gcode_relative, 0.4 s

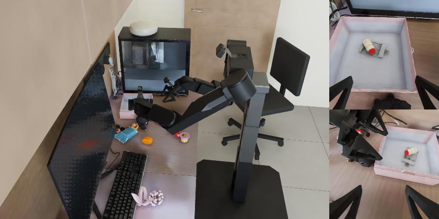R 407 -141 126, 77 27 -57, 32 -95 0, 69. L 536 -89 93, 12 -77 -62, -99 -16 1, 99. Camera 169 1561 1217, 11 -82 -56, -99 -13 0

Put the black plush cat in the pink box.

T1 G91 G1 X0.0 Y0.0 Z0.0 A0.0 B0.0 C0.0 S70.4
T2 G91 G1 X-12.3 Y22.9 Z0.7 A4.9 B0.6 C-7.5 S99.8
